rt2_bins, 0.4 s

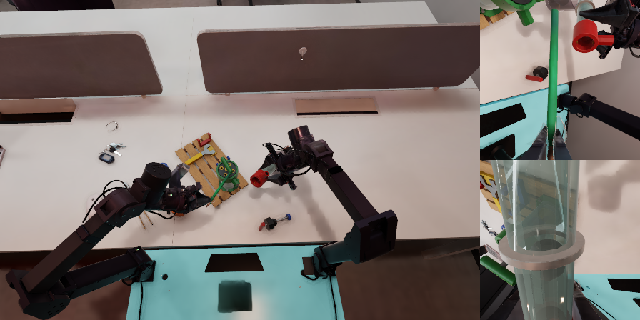R 273 -109 165, 7 66 -74, -70 -50 -51, 35. L 150 66 254, 18 -75 -63, 9 -63 78, 6. Camera -112 -27 968, 48 0 -88, -3 -100 -1

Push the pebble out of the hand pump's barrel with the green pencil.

0 128 128 128 128 128 128 255 112 107 135 118 140 109 255
